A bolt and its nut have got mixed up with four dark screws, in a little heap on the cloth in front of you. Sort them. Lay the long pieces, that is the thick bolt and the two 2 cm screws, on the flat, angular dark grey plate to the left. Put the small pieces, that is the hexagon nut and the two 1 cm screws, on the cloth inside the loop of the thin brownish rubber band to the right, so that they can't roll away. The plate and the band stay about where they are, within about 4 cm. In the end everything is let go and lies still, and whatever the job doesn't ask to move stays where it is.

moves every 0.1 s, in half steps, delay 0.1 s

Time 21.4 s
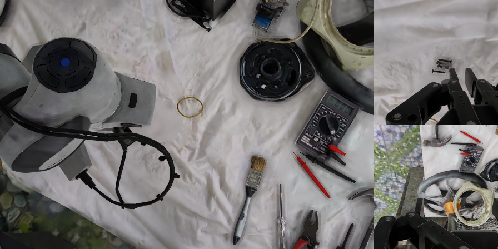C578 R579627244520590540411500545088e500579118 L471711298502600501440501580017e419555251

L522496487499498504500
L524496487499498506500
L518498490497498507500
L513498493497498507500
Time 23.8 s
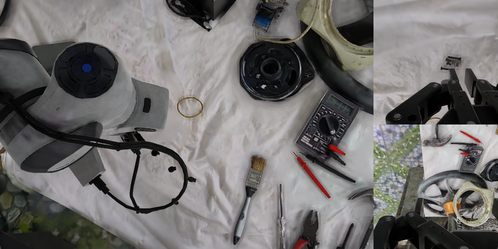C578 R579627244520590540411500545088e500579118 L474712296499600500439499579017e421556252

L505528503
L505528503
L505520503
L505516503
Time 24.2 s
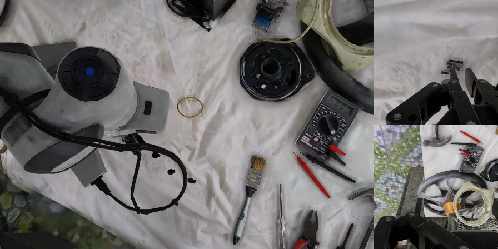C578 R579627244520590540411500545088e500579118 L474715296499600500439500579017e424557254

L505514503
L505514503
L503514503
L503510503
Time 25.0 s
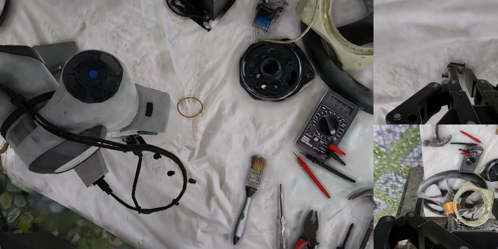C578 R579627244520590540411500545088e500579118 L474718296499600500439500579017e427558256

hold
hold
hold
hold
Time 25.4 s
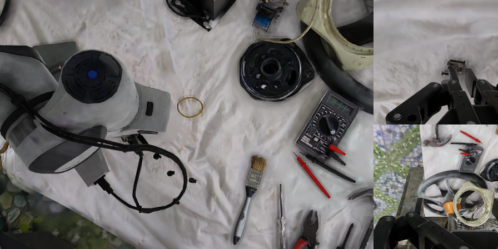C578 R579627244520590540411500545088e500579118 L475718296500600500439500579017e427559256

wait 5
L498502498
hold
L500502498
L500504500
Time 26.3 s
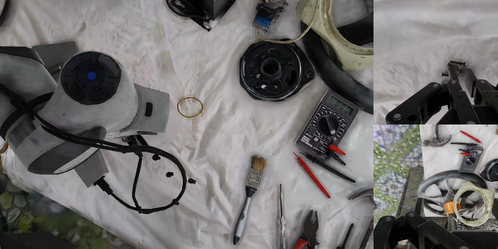C578 R579627244520590540411500545088e500579118 L475718296500600500439500579017e427559256

L500502500500500500484
L500502500500500500484
L500502500498500500484
L500504500
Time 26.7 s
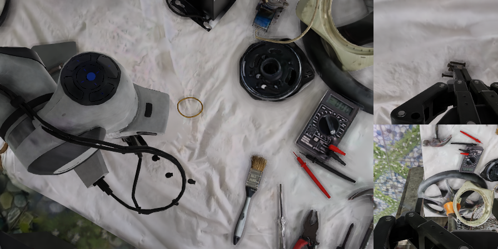C578 R579627244520590540411500545088e500579118 L475718296500600500439499579004e427559256

L500502500
hold
L500494500
L500486500
L502474502
L502460502
L511442504
L517424504
L522422505
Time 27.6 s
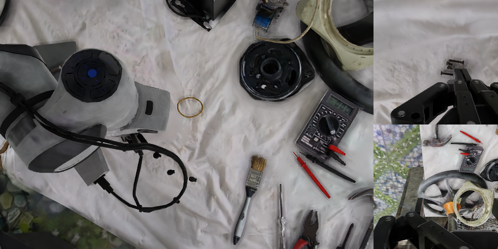C578 R579627244520590540411500545088e500579118 L475717297499600500439499579004e426558255

L521428503
L514444499
L507460494
L504472491
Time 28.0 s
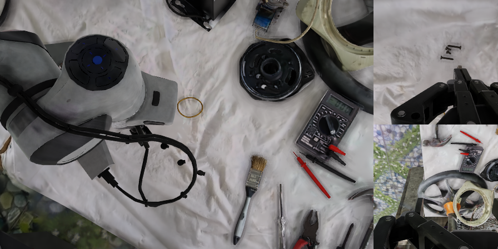C578 R579627244520590540411500545088e500579118 L478710299500600501439499579004e422556252

L502476491
L502476491
L503478493
L501480496
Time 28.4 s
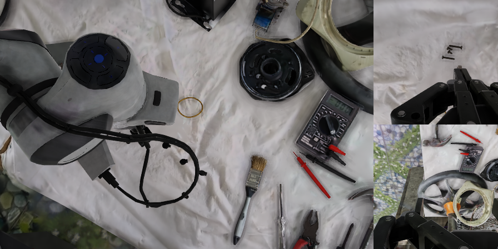C578 R579627244520590540411500545088e500579118 L478709298499600500439500579004e421556251

L500488498
L498496500
L496502499
L496506499
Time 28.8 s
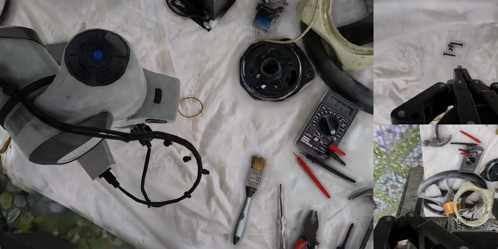C578 R579627244520590540411500545088e500579118 L479706298500600500438500579004e419555249

L496506499
L498506498
L500506498
L500504500
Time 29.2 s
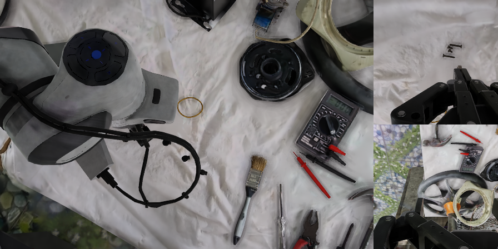C578 R579627244520590540411500545088e500579118 L478706297499600499439500579004e419555249

L502504502
L502502502
L502502502
L502502502
L502502502
L502502502
L502502502
L502502502
L502504502
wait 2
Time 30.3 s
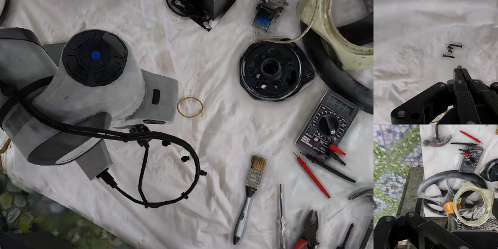C578 R579627244520590540411500545088e500579118 L478706298500600500439500579004e419555249

hold
L511504504500490500496
L521506510500482500496
L536506516500466500496
L552508523500456500496
L566508528500448500496
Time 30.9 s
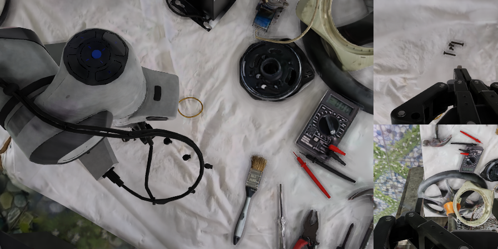C578 R579627244520590540411500545088e500579118 L479706298500600500433500574004e420555250

L570510527500446502496
L572512527498446502496
L571512525497446505496
L567512526497446505496
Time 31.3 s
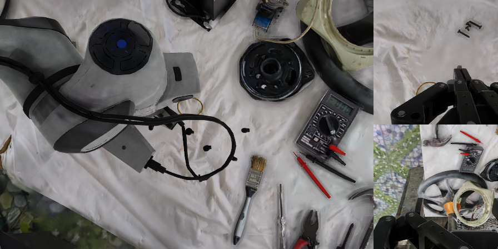C578 R579627244520590540411500545088e500579118 L489707303502600501415501552004e426558254

L565510526497444505496
L563508527497444505496
L562508529497444505496
L558512528497444507496
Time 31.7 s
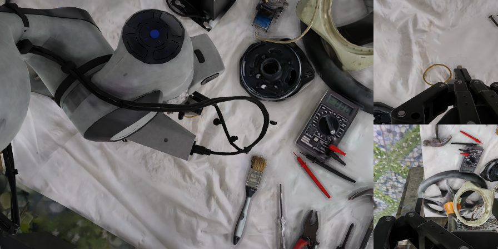C578 R579627244520590540411500545088e500579118 L498709306503600501404502528004e432561257

L553516527497446507496
L537514520497460507496
L526522515497474507496
L515526511499486506496
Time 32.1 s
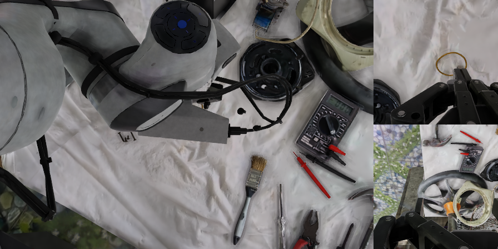C578 R579627244520590540411500545088e500579118 L504711309502600500400502508004e437564260

L510526508499490506496
L510522508499492504496
L510518508501492504496
L512516508500494502496
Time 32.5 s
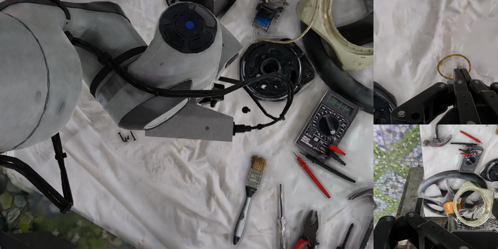C578 R579627244520590540411500545088e500579118 L504715309501600499400501507004e440566262

L510516508502494502496
L510516508502494502496
L510516508502494502496
L510512508502494502496
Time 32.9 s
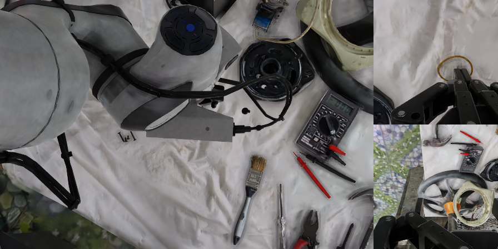C578 R579627244520590540411500545088e500579118 L504717309501600499400501506004e441567263

L512506508502494502496
L512502508502494502496
L512500508502494502496
L510500506502494502496
L510500506500494502496
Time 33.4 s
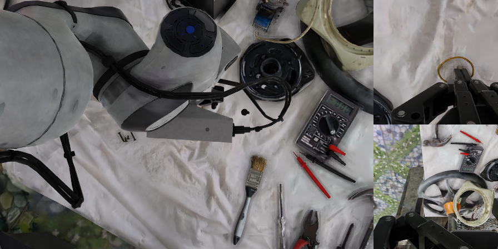C578 R579627244520590540411500545088e500579118 L504718309501600499400501506004e442568263

L510500506
L505500505
hold
hold
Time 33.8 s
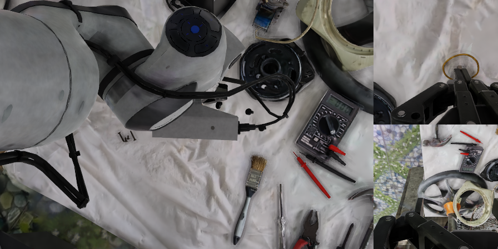C578 R579627244520590540411500545088e500579118 L506718310501600500400501504004e443568263

L495500497
L495500497
L495500497
L496500499
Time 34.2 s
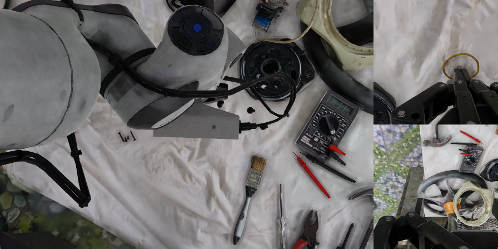C578 R579627244520590540411500545088e500579118 L506718310500600500400500504004e443568263

hold
L498500498500500500516
L498500498500500500516
L495502497500500500516
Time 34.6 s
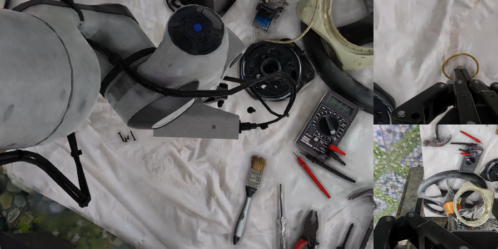C578 R579627244520590540411500545088e500579118 L506718310500600499400500504015e443568263

L495500497
L489500496
L482498494
L476498495
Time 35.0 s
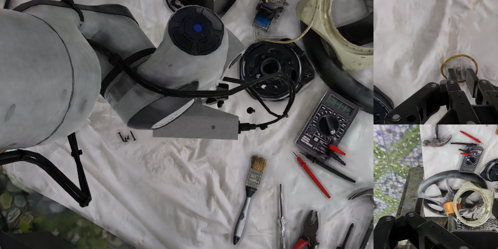C578 R579627244520590540411500545088e500579118 L505719310499600499400499503020e443569263

L474496495
L472476496502490498500
L469458497503478497500
L453446490503464497500
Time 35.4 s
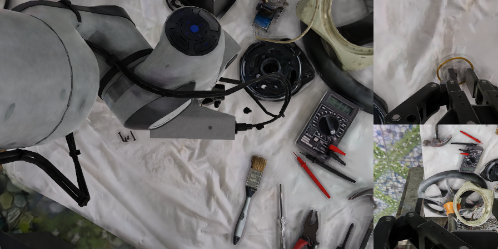C578 R579627244520590540411500545088e500579118 L503719310499600499400499499020e442568263

L443436482502456498500
L431442468502450498500
L424450455501448496500
L417464449501448496500
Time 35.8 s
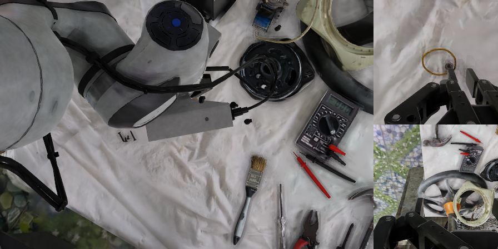C578 R579627244520590540411500545088e500579118 L495714309498600499403498475020e437564260

L414472445501448496500
L417476449503446493500
L424478453505450493500
L442478462505462493500
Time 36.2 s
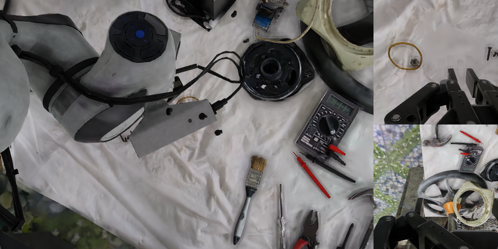C578 R579627244520590540411500545088e500579118 L483714303496600498414496449020e431560256

L451478466505470493500
L460478470505474493500
L466480475505476493500
L468480476506478492500
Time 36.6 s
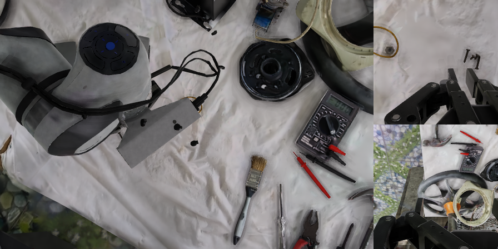C578 R579627244520590540411500545088e500579118 L476714300496600497423496436020e427558254

L473480481506484492500
L478480482506486492500
L480480484505490493500
L480480484505490493500
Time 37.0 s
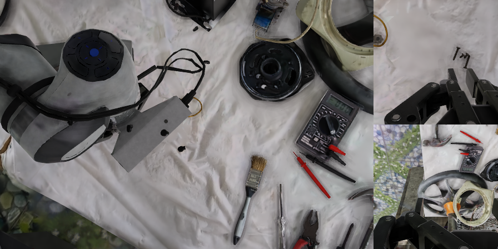C578 R579627244520590540411500545088e500579118 L473714298497600497430496429020e424557253

L480480484506490492500
L484480485506492492500
L489480488506496492500
L494478491506498492500
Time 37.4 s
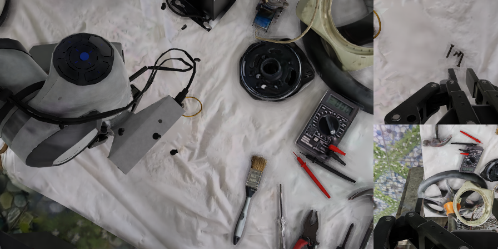C578 R579627244520590540411500545088e500579118 L470714296497600497433496425020e423556252

L497480495506500492500
L497480495507502494500
L497480495505502495500
L497482495505502495500
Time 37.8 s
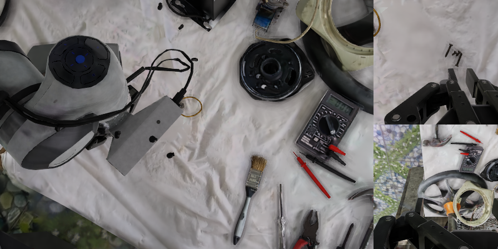C578 R579627244520590540411500545088e500579118 L470713296498600498434497425020e422556251

L499486496
L500490498
hold
hold
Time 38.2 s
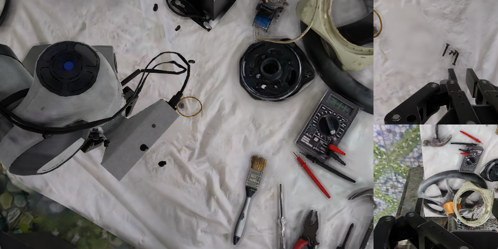C578 R579627244520590540411500545088e500579118 L470710295501600500433500426020e418555250

L501504504
L501506504
L501506504
L501506504
L501506504
L501506504
L501506504
L501506504
L501506504
L501506504
L501506504
L501504504
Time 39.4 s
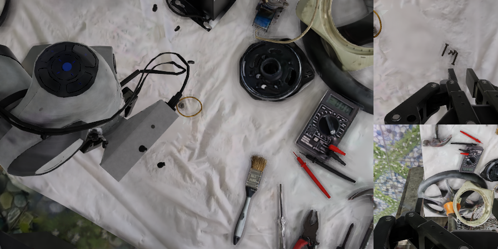C578 R579627244520590540411500545088e500579118 L470711295500600500433500426020e418555250

L501502504
hold
hold
hold
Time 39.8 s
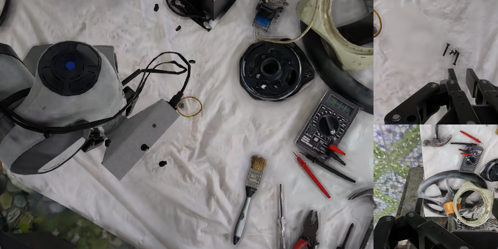C578 R579627244520590540411500545088e500579118 L470711296500600500433500426020e419555250

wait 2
L500504502500512500500
L500510502500522500500
L499518504500536500500
L499526506500548500500
L499530504498538500500
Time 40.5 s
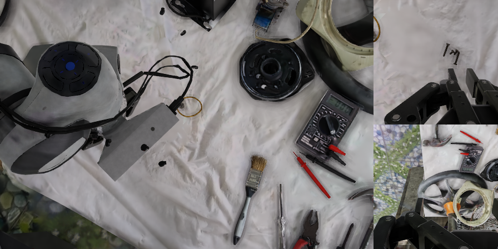C578 R579627244520590540411500545088e500579118 L470712296500600501426500432020e420555251

L500530502498526500500
L504528499498514498500
L506522499498508498500
L505520497498506498500
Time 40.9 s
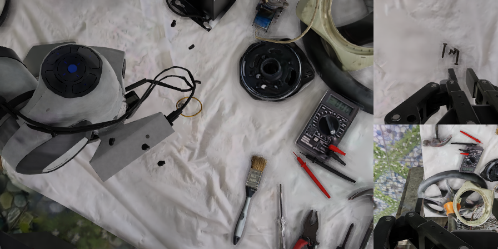C578 R579627244520590540411500545088e500579118 L469716297499600501419500442020e424557253

L505518497
L505516497
L505514497
L505510497
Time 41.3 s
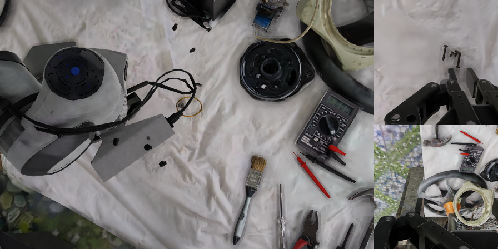C578 R579627244520590540411500545088e500579118 L469719297499600501418500442020e427558255

L505506497
L505504497
L505502497
L503502497
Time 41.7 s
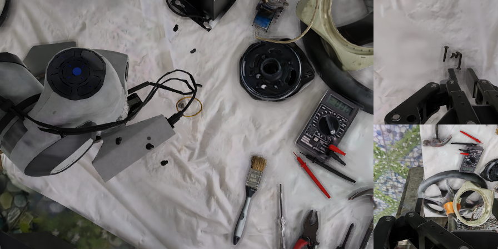C578 R579627244520590540411500545088e500579118 L469719297500600500418500443020e428559255

hold
hold
hold
hold
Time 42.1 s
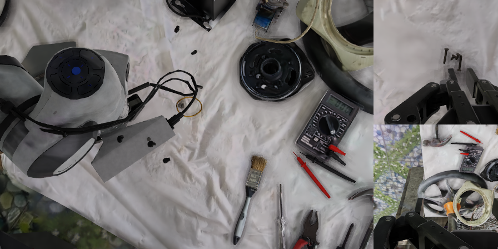C578 R579627244520590540411500545088e500579118 L470719297500600500417500444020e428559255

L500502500
L500504500
L500504498
L500504500
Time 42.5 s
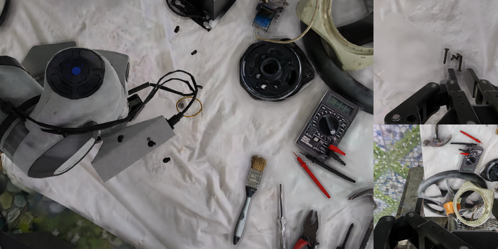C578 R579627244520590540411500545088e500579118 L470720297500600500417500444020e428559255

L500504500500500500481
L500502500500500500481
L500502500500500500482
hold
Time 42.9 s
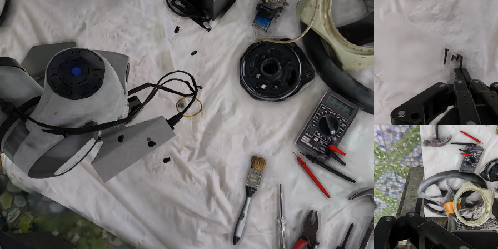C578 R579627244520590540411500545088e500579118 L470720297500600500417500444004e429559255

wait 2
L500494500
L500484500
L500470500
L498458500
L488440503
L480426504
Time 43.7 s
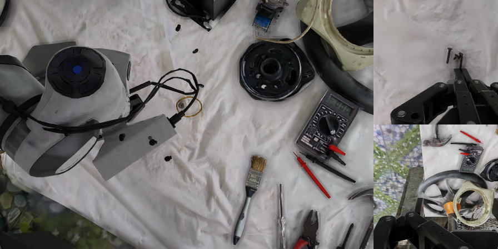C578 R579627244520590540411500545088e500579118 L470719298500600500417501444004e427558255

L477424505
L476428503
L477444497
L477460491
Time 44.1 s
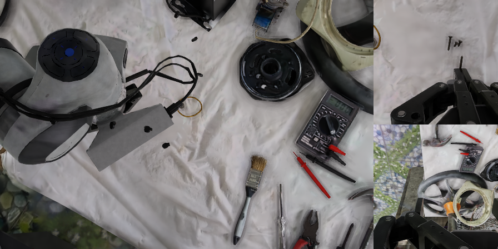C578 R579627244520590540411500545088e500579118 L470712301501600500417501445004e421556252

L478472484
L480478482
L480480484
L487478487
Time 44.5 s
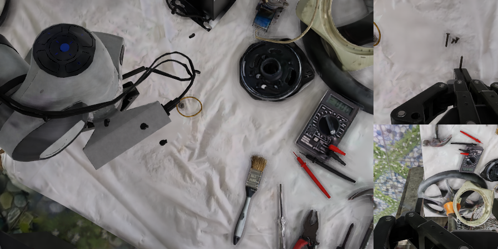C578 R579627244520590540411500545088e500579118 L468711300499600499417499444004e418555251

L494478493
L501482496
L506488499
L506496499
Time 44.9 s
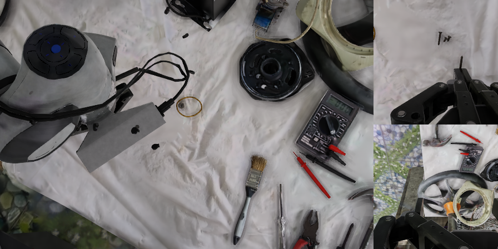C578 R579627244520590540411500545088e500579118 L466708299500600500418500443004e415554249

L506502501
L504506501
L503506503
L501506504
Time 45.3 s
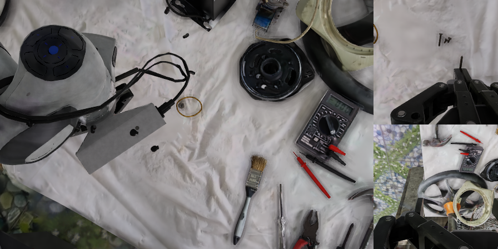C578 R579627244520590540411500545088e500579118 L467707299501600500417500444004e414554248

L501506504
L501506504
L501506504
L501506504
L501506504
L501506504
L501506504
L503504505
L503502505
L505500505
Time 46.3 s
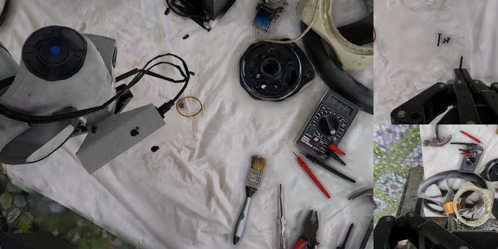C578 R579627244520590540411500545088e500579118 L466708299500600500418500443004e415554249

L503500503
hold
hold
hold
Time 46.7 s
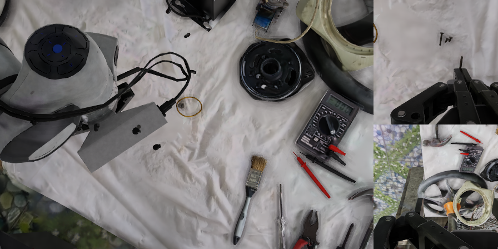C578 R579627244520590540411500545088e500579118 L467708299500600500418500443004e415554249

L492500508500498500496
L485500514500496500496
L463500535500490500496
L444502552500486500496
L446502551500488500496
L439502557500488500496
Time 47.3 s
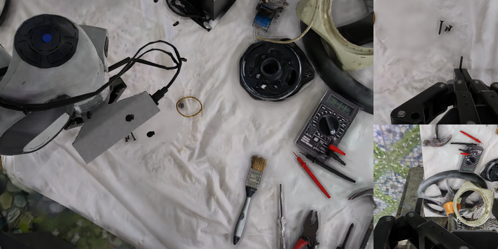C578 R579627244520590540411500545088e500579118 L461708304500600500422500437004e414554250

L436502561500488500496
L432502564500488500496
L427504568500486500496
L425504568500486500496
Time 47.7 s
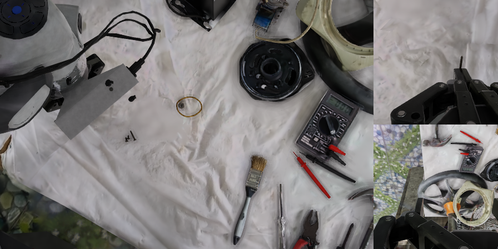C578 R579627244520590540411500545088e500579118 L452708313500600500428500431004e413555253

L429504565500486500496
L429504567500486498496
L429504567500486498496
L432504564498484498496
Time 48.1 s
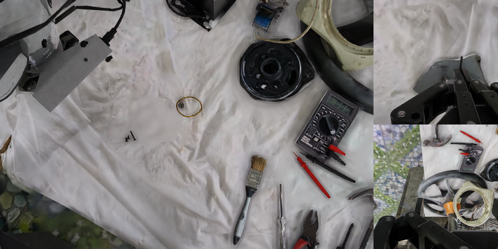C578 R579627244520590540411500545088e500579118 L441709323499600501434500425004e413555256

L435508560498486498496
L444512552498486498496
L454514543498490498496
L470512529498492498496
